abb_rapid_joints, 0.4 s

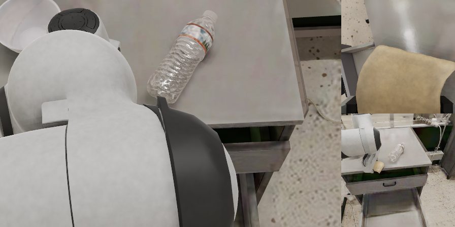R joints 8 37 3 -117 -4 154 -21, 574 112 18, -1 0 -100, 98 -17 -1, 78. Camera 140 -24 905, 45 1 -89, 2 -100 0
MoveAbsJ [8.4,37.1,2.5,-117.0,-3.8,153.8,-21.2], vmax, fine, tool0;
g_MoveTo 77.8;

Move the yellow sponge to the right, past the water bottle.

MoveAbsJ [7.9,37.1,2.9,-117.0,-3.6,154.0,-21.5], vmax, fine, tool0;
g_MoveTo 67.4;
